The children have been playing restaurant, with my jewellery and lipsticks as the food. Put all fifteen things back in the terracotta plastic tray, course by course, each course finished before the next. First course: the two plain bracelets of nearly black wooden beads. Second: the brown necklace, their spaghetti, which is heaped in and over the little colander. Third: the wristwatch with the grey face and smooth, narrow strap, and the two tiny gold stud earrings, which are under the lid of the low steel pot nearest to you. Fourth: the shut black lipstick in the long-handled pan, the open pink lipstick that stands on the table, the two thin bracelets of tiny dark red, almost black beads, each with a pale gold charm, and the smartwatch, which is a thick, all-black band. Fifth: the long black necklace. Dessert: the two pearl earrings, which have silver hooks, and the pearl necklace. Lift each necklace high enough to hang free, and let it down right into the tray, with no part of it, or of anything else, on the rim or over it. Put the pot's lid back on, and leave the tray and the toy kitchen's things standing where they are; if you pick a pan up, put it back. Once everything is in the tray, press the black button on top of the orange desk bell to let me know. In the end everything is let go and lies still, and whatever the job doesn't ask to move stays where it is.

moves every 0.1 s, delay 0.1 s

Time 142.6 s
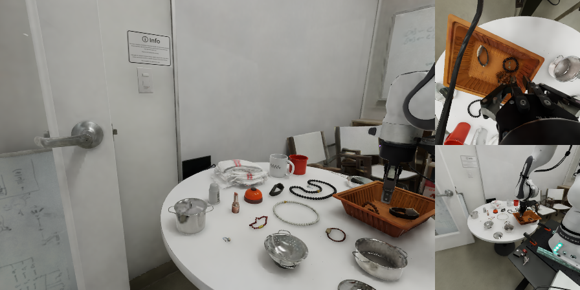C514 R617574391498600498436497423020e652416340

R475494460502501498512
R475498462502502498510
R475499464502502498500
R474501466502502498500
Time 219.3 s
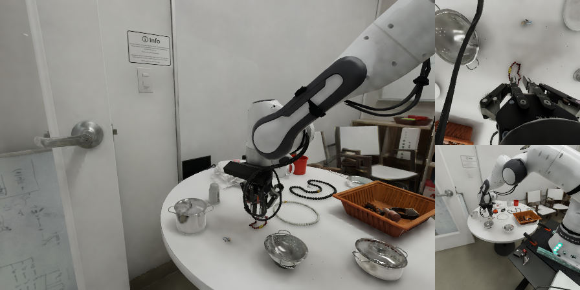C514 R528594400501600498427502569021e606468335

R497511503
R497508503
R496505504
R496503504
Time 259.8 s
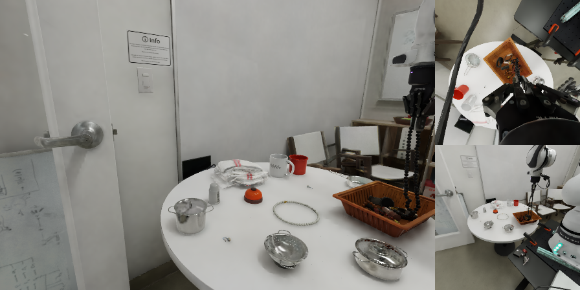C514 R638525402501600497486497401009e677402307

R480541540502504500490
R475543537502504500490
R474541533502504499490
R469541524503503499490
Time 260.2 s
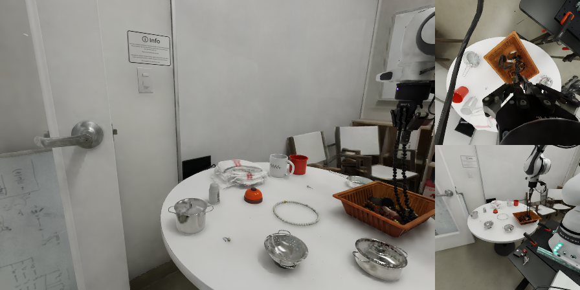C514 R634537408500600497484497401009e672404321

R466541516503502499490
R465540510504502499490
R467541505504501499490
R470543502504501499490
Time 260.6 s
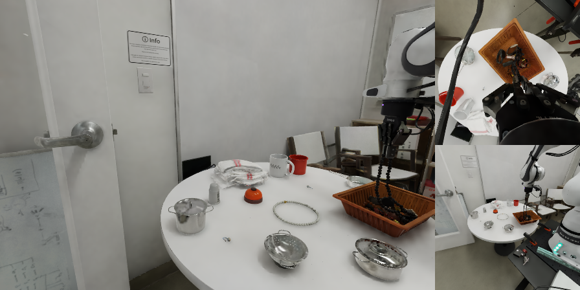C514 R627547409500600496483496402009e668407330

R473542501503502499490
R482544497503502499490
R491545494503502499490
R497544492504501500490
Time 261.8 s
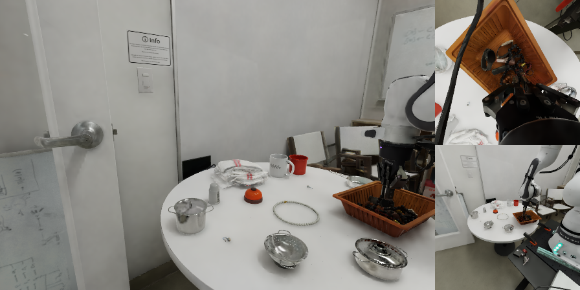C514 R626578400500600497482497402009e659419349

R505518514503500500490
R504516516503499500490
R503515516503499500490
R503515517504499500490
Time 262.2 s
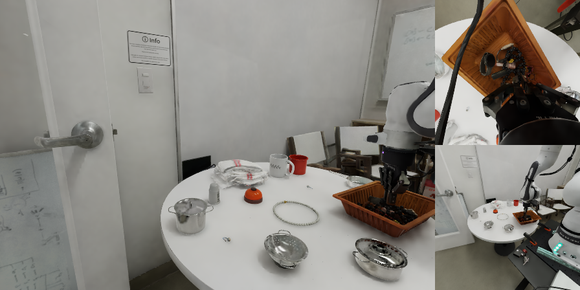C514 R628582400501600496481497402009e658421351

R502513516504499500490
R501513515503498500490
R500512515503498500490
R499510515503498501490
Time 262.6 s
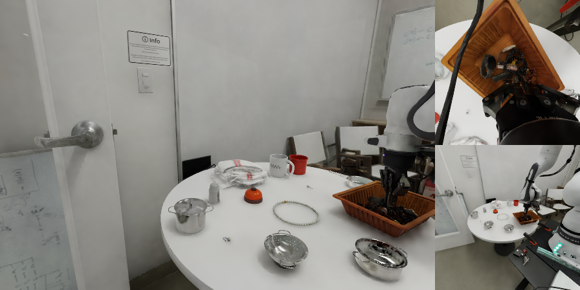C514 R630584401501600497480497402009e658422353

R499509515503499501490
R499508514503499501490
R498507513503499501490
R497506513504498501515
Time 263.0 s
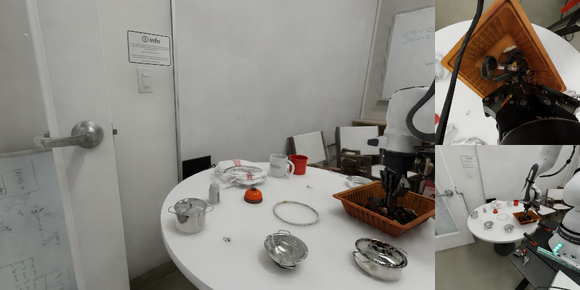C514 R630584402501600496480497402009e658423354

R496506512504498501515
R497506510503499500515
R499505507501500500507
R500503505
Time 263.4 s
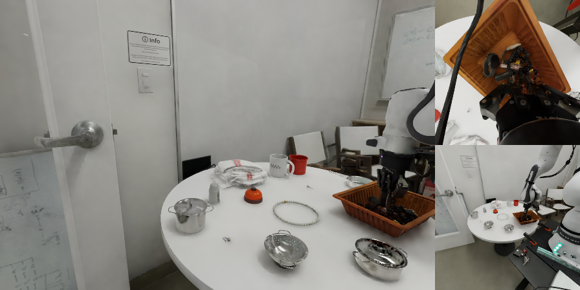C514 R629585404500600499483499401024e658424355

R500501502
hold
R500498499
R500498499
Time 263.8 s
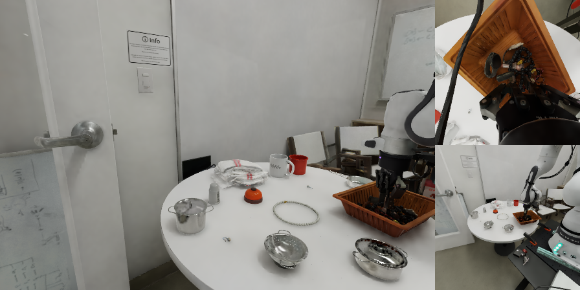C514 R629586405500600499482499402024e658425356

R500498499
R500498499
R500498499
R500498499
R500498499
R500498499
R500498499
R500498499
R500498499
R500498499
R500499498
R500499498
R500500497
R500500497
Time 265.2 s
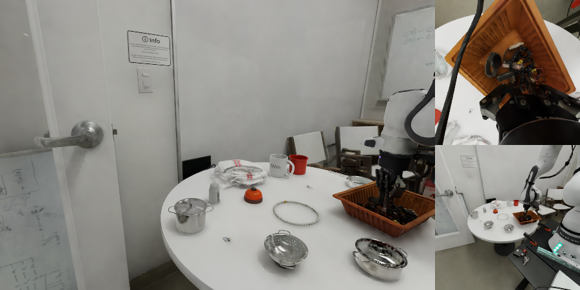C514 R629586405500600500482500402024e658425356

R500500497
R500500497
R500499498
hold
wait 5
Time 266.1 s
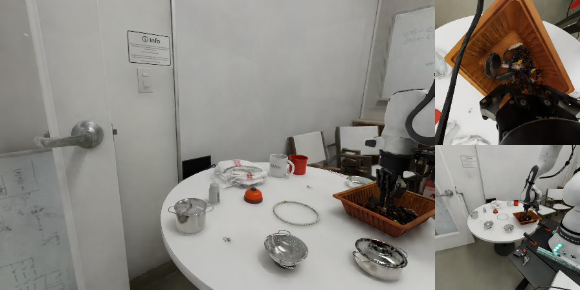C514 R629586405500600499482499402024e658424356

R498490503
R496479508
R489473519500501500500
R483471529501502500500
R478477539500504500500
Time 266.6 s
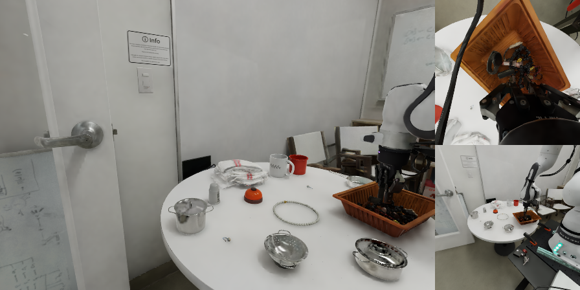C514 R628581407501600499482500402024e659422353

R476485543500505500500
R473495546499505501505
R471502547499505501505
R469509547499505501505
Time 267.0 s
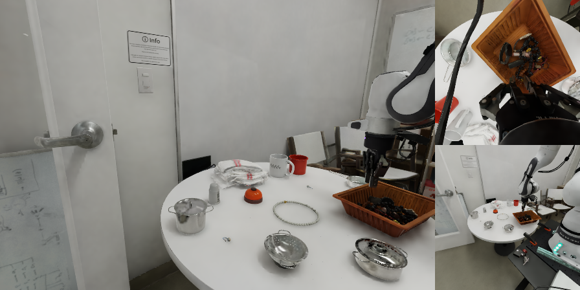C514 R622573417502600501479501402027e659421352

R468515548499505501500
R467518548498506502500
R468520549498506502500
R468522551498506501500
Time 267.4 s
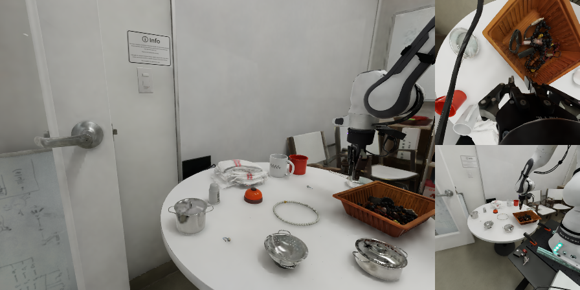C514 R614572429501600501475501403030e656426357

R468523551499505501500
R468525551499505501500
R469526550499505501500
R470528550499506501500
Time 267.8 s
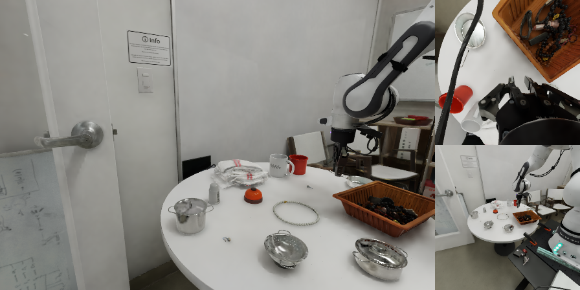C514 R607574441501600501472501404030e652434363

R472529548499505501500
R477527539499504501500
R480527534499503501500
R483526529499503501500
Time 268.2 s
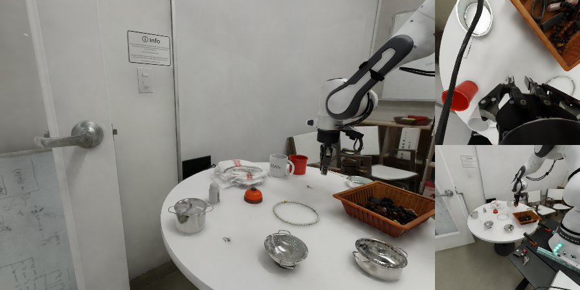C514 R600578451501600500468501405030e649444368

R485525526
R486523523
R488522520
R490520516
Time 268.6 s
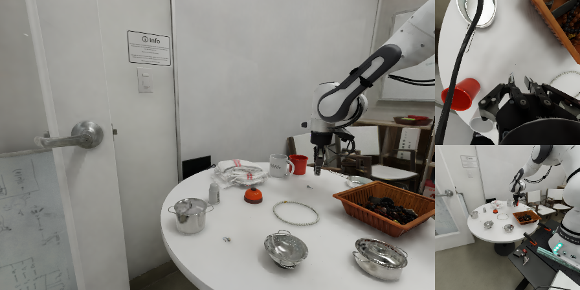C514 R597580457501600500467500406030e647451371

R492520514
R493520512
R493521511
R493522511
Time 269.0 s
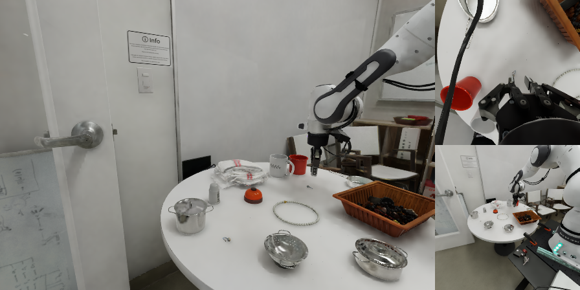C514 R595582460501600500467500406030e646455372

R494521510
R495518508
R496516506
R496514505
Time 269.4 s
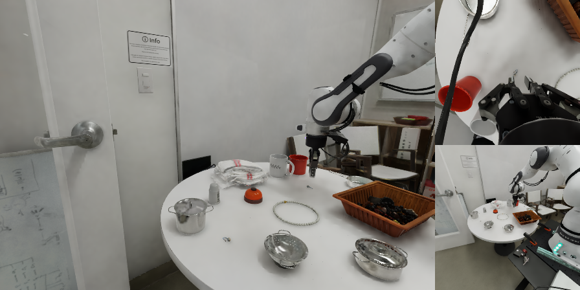C514 R594584461501600500467500406030e645457373

R497514504
R497514504
R497513504
R498509503
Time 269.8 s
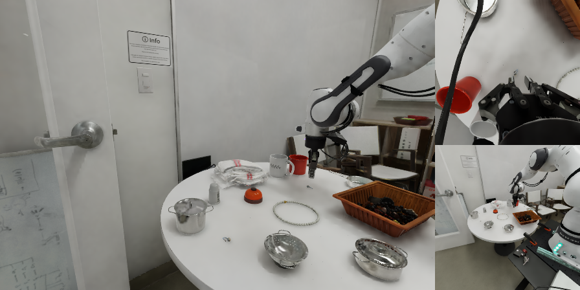C514 R594586461501600499465500406030e645459373

R499505503
hold
R501498501
R501497500
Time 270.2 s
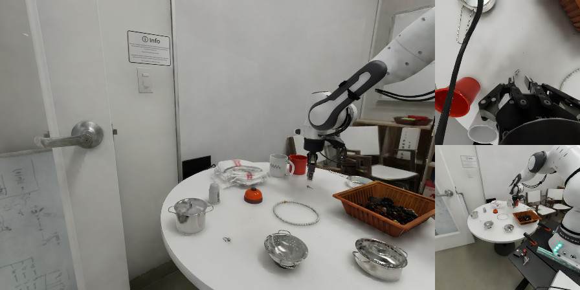C514 R593588462501600499465500406030e644462374

R501498498
R501498498
R501498498
R501498498
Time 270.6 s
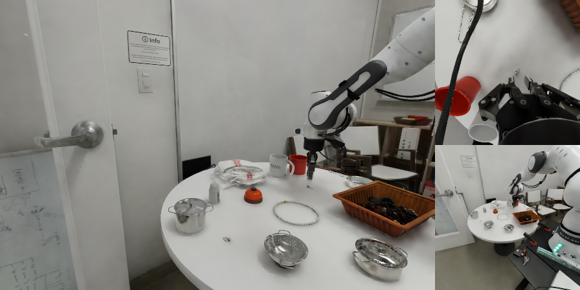C514 R593588463501600500466500406030e644462374

R501498498
R501498498
R501498498
R501498498
R501498498
R501499498
R501499498
R501500498
R501500498
R501500498
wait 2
R500508500500498500500
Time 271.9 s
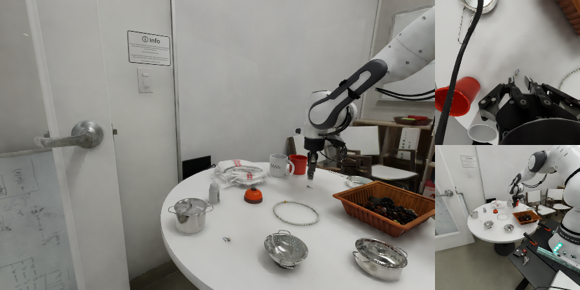C514 R593588462501600499466499406030e644462374

R500514500500496500500
R500519501501494500500
R500518503501495501500
R499519505501497501500
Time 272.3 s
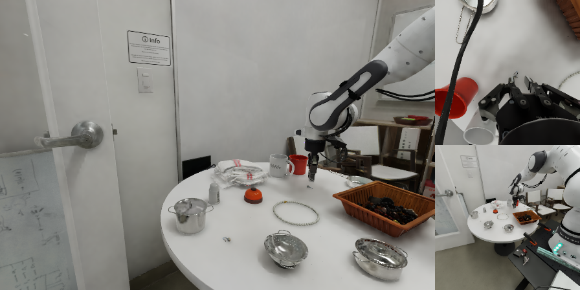C514 R594589461501600498469498405030e644462374

R497518507502498501500
R496518508502498501500
R494518509503498502500
R493519510503498502500
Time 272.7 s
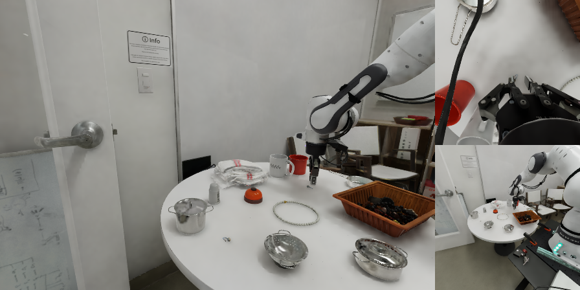C514 R595592459502600497471497404030e644463374

R493519511503499502500
R493517511503499502500
R493513512503499502500
R493511513503499501500
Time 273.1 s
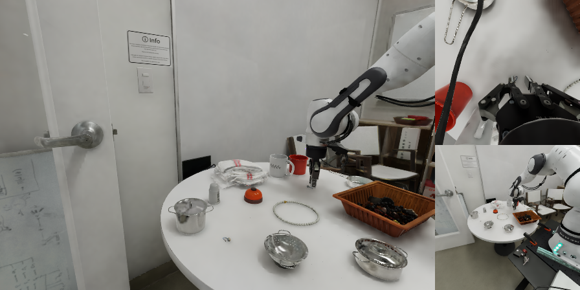C514 R596595459502600497472497404030e644465375

R493509513503499501500
R493508513503499501500
R493509512503499501500
R493508511503499501500
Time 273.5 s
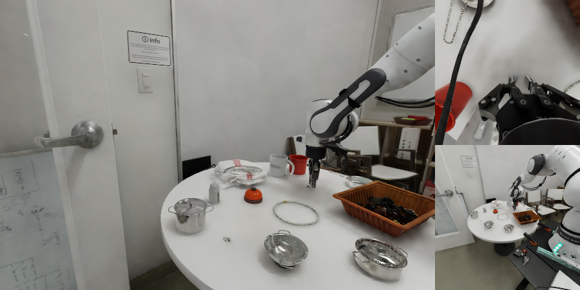C514 R595596459501600497472498404030e644466375

R495505510502499501470
R497502507502500500470
R499499505501500500472
R500497502501500500482
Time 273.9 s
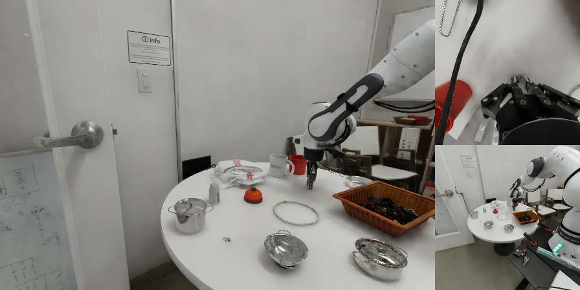C514 R594598462500600499472499404015e643469375

R500498500500500500487
R501498498500500500487
R501499498500501500487
R501499498
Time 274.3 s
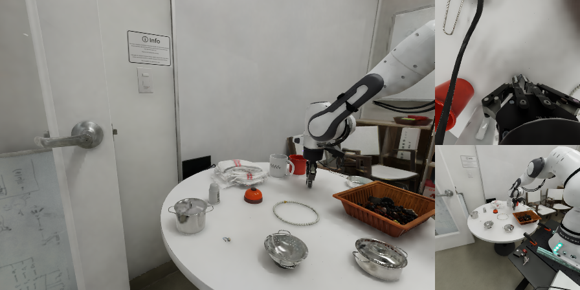C514 R593598463500600500473500404012e644469376

R501499497
R501499497
R501499497
R501499497
R501499497
R501499497
R501498498
R501498498
R501498498
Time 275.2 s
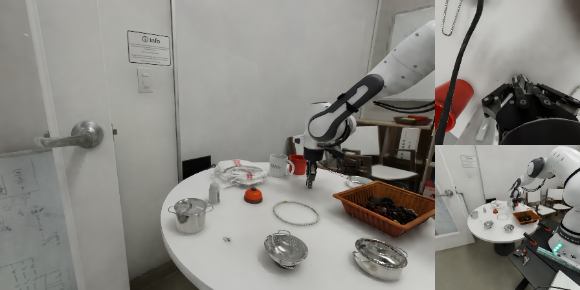C514 R594598462500600500472500404012e644469376

R501498499
R500498499
hold
hold
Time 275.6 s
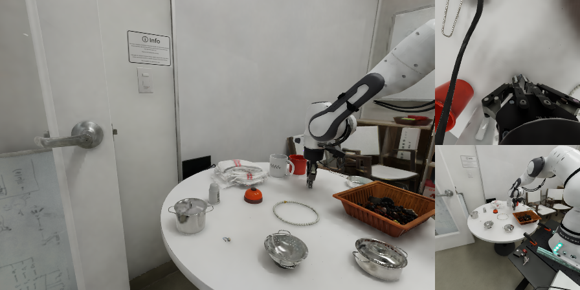C514 R594598462500600500472500404012e644468375

hold
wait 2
R502490495
R504480490
R509471480
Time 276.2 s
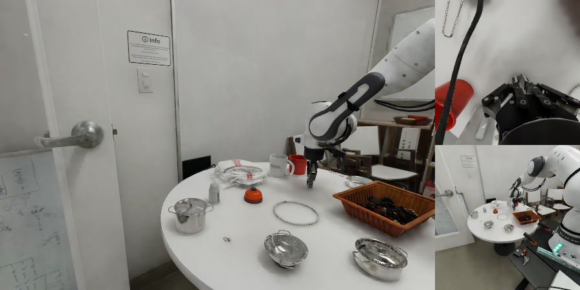C514 R594597462500600500472500404012e644468375

R512465471
R516465463499505500490
R519466458499510499490
R520468455499514500490
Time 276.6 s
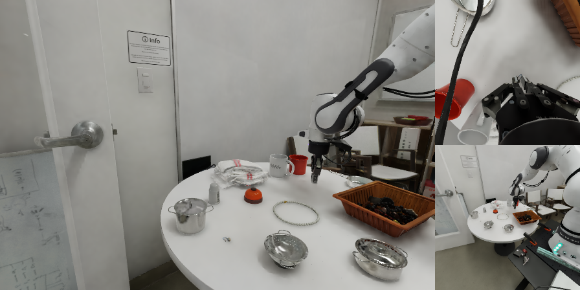C514 R596589456500600500470500405012e645455372

R520470454499515500490
R520472453499516500490
R520472453500517500490
R521473454500517500490
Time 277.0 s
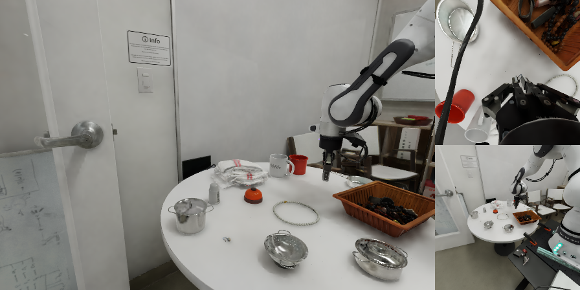C514 R601582445500600499458499409012e648443367

R521473455500517500490
R521474456500517500490
R521474457501517500490
R520476458501518501490
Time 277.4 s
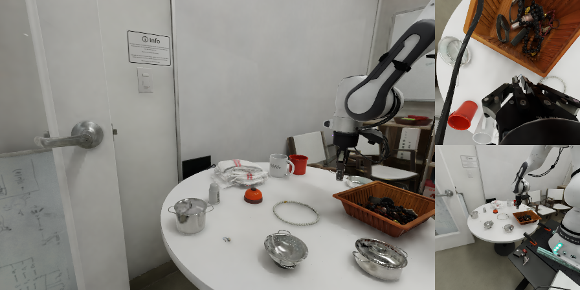C514 R607575430501600499443499418012e650430358

R519477458501518501490
R519478458501518501490
R519478458501517501490
R518480458501517501490
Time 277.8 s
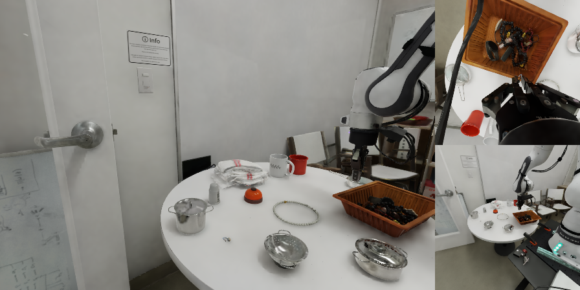C514 R613570417501600499430500429012e653421349

R518481459501517501490
R518484459501518501490
R517486460501518501490
R517493460501518501490
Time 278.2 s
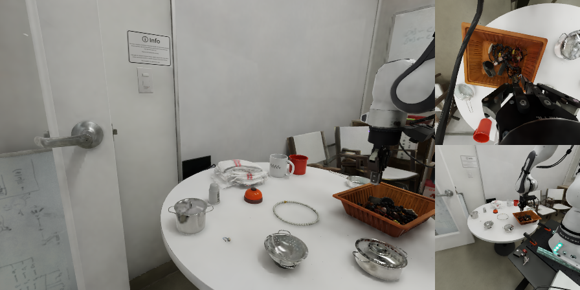C514 R619567403502600499419500441012e656414340

R516499461501518502490
R511514472501517502490
R507526483501515502490
R502535496501511501490
